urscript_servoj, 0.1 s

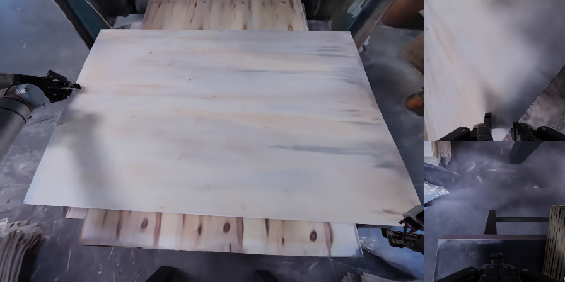R joints 39 -99 139 -136 -83 -48, 358 -502 91, 17 0 -99, 2 100 0, 0. L joints 111 -25 43 -123 -138 -21, 865 601 95, 45 -62 -64, -38 52 -76, 25. Camera 398 8 665, 39 2 -92, 3 -100 -1
servoj([0.6893, -1.7244, 2.4300, -2.3790, -1.4425, -0.8462]) # right
rq_move(254) # right
servoj([1.9428, -0.4436, 0.7475, -2.1483, -2.4045, -0.3644]) # left
rq_move(181) # left

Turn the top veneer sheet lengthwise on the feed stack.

rq_move(255) # right
servoj([1.9428, -0.4458, 0.7468, -2.1456, -2.4044, -0.3645]) # left
rq_move(254) # left
